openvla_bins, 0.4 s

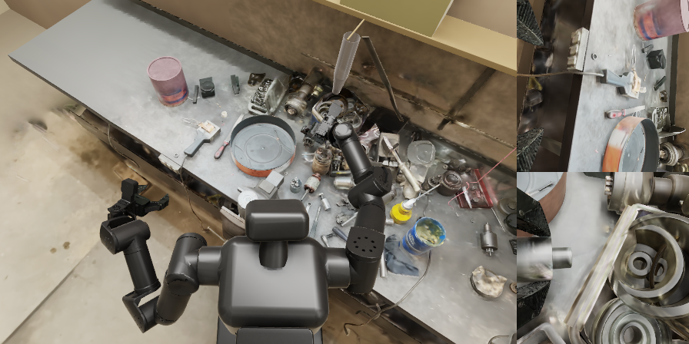R 246 -167 1499, -9 2 100, 84 53 6, 56. L -401 69 1292, 32 -38 87, 92 33 -19, 95. Camera 1293, -2 -49 -87

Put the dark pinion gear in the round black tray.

128 128 128 128 128 128 39 128 128 128 128 128 128 255
